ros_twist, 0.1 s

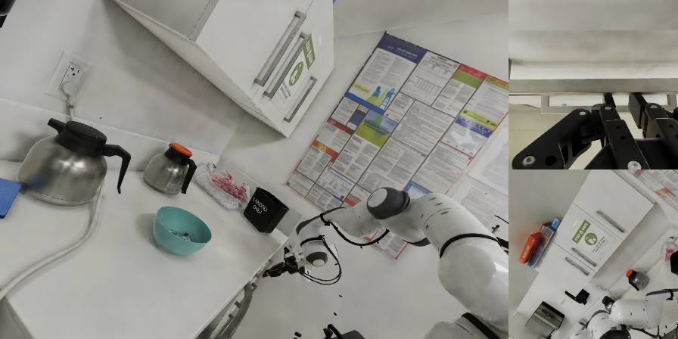R 607 -344 -134, 48 26 -83, 47 -88 -1, 21. Camera 48 656 384, 70 -70 -12, -55 -64 53

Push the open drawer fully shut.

twist: {linear: {x: 0.000, y: 0.000, z: 0.000}, angular: {x: 0.00, y: 0.00, z: 0.00}}
gripper: {position: 0.022}
